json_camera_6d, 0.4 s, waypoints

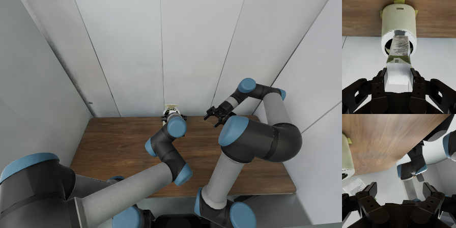R 231 49 872, -76 65 -6, 46 46 -76, 80. L 12 12 849, -5 -14 99, -100 3 -4, 40. Camera 926, 1 -65 -76
{"right": {"position": [0.231, 0.049, 0.872], "rotation": [0.465, 0.604, 0.647, 0.459, 0.460, -0.760], "gripper": 0.080}, "left": {"position": [0.012, 0.012, 0.849], "rotation": [0.023, 0.989, 0.145, -0.999, 0.029, -0.043], "gripper": 0.040}}

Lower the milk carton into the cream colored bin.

{"right": {"position": [0.231, 0.049, 0.872], "rotation": [0.465, 0.604, 0.647, 0.459, 0.460, -0.760], "gripper": 0.081}, "left": {"position": [0.014, -0.011, 0.902], "rotation": [0.021, 0.988, 0.155, -0.999, 0.028, -0.044], "gripper": 0.039}}
